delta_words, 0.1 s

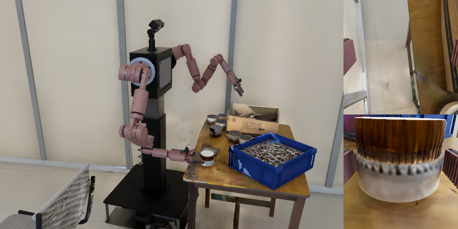R 182 815 1520, 99 5 -15, -15 0 -99, 77. L 535 657 2241, 55 82 -18, -32 0 -95, 81. Base. Camera 856, 0 34 94, 100 0 0

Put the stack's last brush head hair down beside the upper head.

R left 3 up 21 close 41 L right 0 tipaway 0 B500500500
